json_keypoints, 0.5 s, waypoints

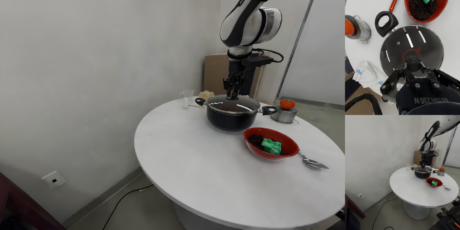R 658 -138 155, -2 -1 -100, -3 100 0, 45. Camera 245 356 370, 82 -32 -47, -40 -92 -7
{"arm": {"points": [660.3, -137.8, 274.6, 659.0, -170.9, 154.8, 657.2, -106.0, 154.5]}}

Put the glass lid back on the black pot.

{"arm": {"points": [656.3, -133.4, 269.5, 656.2, -145.6, 149.5, 655.7, -121.1, 149.5]}}
